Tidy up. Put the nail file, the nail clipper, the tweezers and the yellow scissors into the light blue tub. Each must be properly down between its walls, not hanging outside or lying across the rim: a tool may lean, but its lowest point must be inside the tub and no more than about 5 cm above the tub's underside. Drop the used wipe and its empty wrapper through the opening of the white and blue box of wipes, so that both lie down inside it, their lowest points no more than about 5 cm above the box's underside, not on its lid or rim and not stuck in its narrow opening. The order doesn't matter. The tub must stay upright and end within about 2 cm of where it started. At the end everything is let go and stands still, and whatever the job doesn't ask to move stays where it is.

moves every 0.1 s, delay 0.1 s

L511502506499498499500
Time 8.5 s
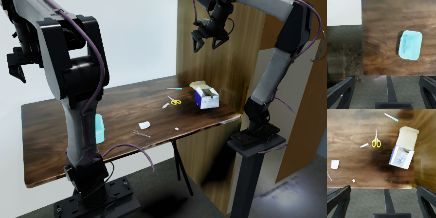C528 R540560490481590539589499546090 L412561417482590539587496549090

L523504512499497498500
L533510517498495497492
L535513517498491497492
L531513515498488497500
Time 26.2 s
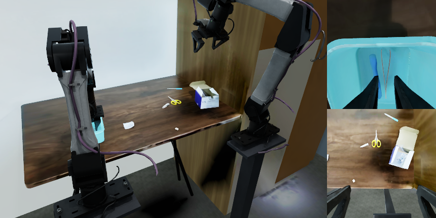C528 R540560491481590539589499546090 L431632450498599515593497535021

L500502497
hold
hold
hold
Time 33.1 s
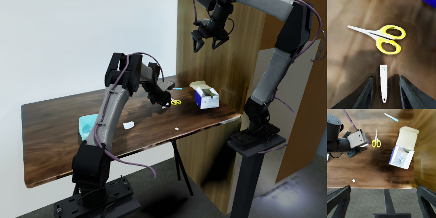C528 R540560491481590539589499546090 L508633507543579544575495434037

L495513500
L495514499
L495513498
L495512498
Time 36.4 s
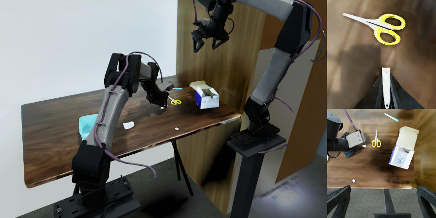C528 R540560491481590539589499546090 L506634504542583537575490435009

L504457514511500498500
L504459515511500498500
L504466514510500498500
L504479511507500498500
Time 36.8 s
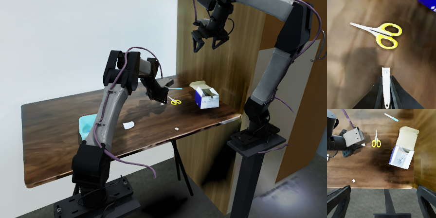C528 R540560491481590539589499546090 L506627505543581539575492435009

L503492508505500499500
L502500504
L501503501
L500504500
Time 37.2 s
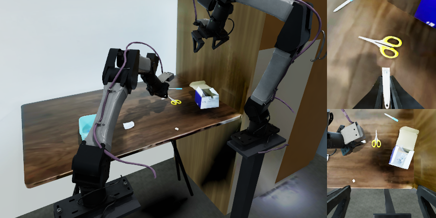C528 R540560491481590539589499546090 L507622508544578544575495434009

L500505499
L499506498
L499506497
L499506497
L499505497
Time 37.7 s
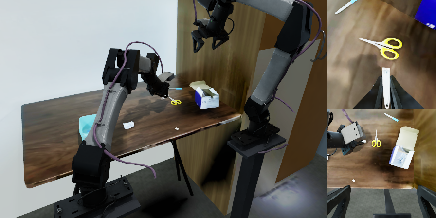C528 R540560491481590539589499546090 L508622508544578545575496434009

L499503498
hold
hold
hold
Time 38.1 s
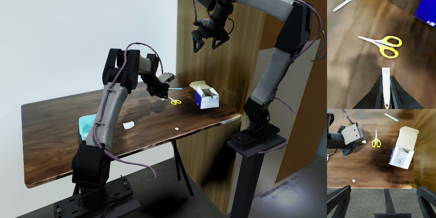C528 R540560491481590539589499546090 L507623508544578544575495434009

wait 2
L491494493498497500500
L483488487496495500500
L473482480495491501500
L468474478496489500500
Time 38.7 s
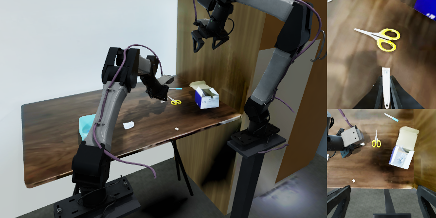C528 R540560491481590539589499546090 L506624504542581541576493435009

L461474478496487500500
L457478479495485500500
L458484478494484501500
L459489475493484501500
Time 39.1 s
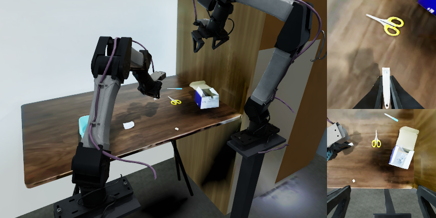C528 R540560491481590539589499546090 L494616496536583543584491446009

L460491472492483501500
L459491472492482501500
L458490472493481502500
L469493481495486501500
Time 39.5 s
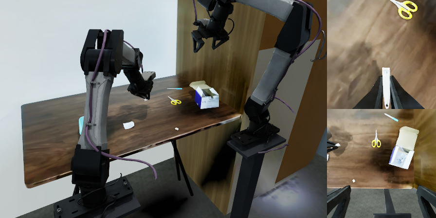C528 R540560491481590539589499546090 L485614488529586542590489459009

L469494480495486501500
L467495477494485501500
L461496470493482502500
L457493470493481502500
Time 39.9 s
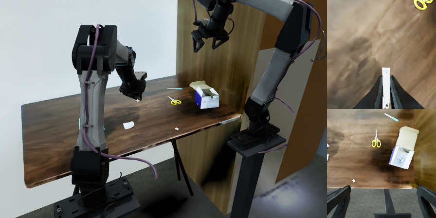C528 R540560491481590539589499546090 L476612482523588542595489471009

L457492470494480502500
L458494469494480502500
L458497467494480502500
L458498467494480502500
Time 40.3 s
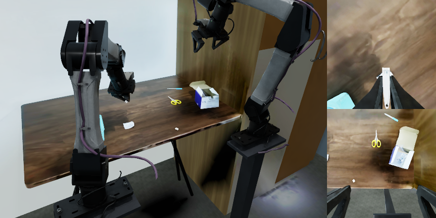C528 R540560491481590539589499546090 L462609473512590541599490492009

L458499468495480503500
L470500477496486502500
L470501477496486502500
L468501475497486502500
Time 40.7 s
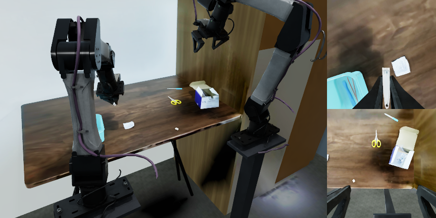C528 R540560491481590539589499546090 L452608466505591540599492507009

L461502469496484502500
L460502469497484502500
L465502473498486502500
L472504477498488502500
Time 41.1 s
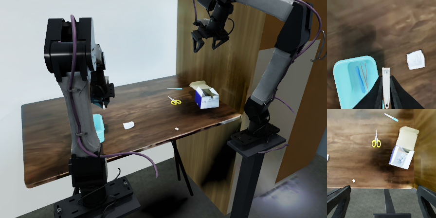C528 R540560491481590539589499546090 L442609459499592539598493520009

L476504482498490502500
L480503487499492502500
L483504490500493501500
L486506492500494501500
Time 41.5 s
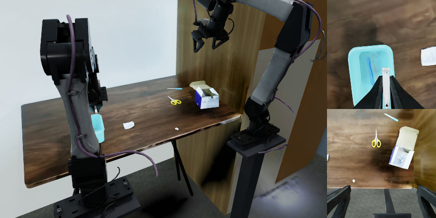C528 R540560491481590539589499546090 L436610453494593537596495528009

L488506494500495501500
L488506495500495501500
L488505495500495501500
L488505494500495501500
